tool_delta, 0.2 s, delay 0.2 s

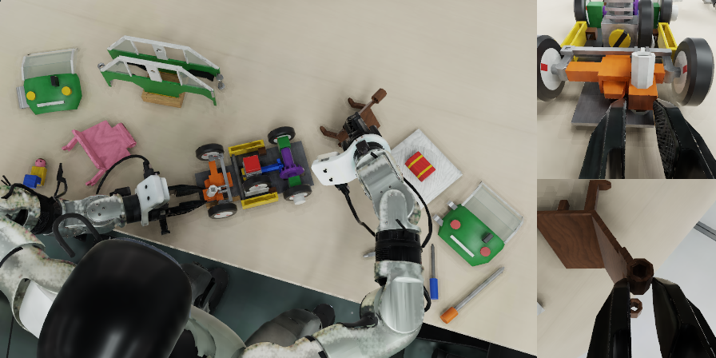R 146 816 355, -9 63 77, -52 -69 51, 16. L -124 897 251, 93 25 26, 27 0 -96, 19. Camera 928, 0 95 30, 100 0 0

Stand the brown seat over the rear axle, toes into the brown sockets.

R491516485499499500484 L500500500500500500481
